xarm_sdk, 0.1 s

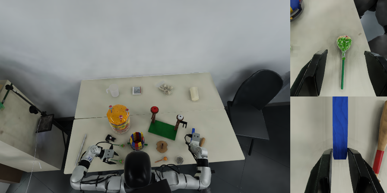R 240 -359 38, 46 -18 -87, -33 -94 2, 17. L 165 164 49, -18 -73 -66, -97 22 2, 48. Camera -106 -13 1159, 57 -3 -82, -5 -100 0
right.set_servo_cartesian([240.1, -358.7, 37.7, 178.8, -29.5, -18.9])
right.set_gripper_position(177)
left.set_servo_cartesian([165.5, 164.3, 48.6, 178.2, -48.6, -101.5])
left.set_gripper_position(495)

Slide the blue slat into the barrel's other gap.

right.set_servo_cartesian([240.1, -356.1, 56.0, 179.7, -30.1, -19.3])
right.set_gripper_position(0)
left.set_servo_cartesian([164.2, 158.0, 39.9, 178.7, -48.7, -102.0])
left.set_gripper_position(496)
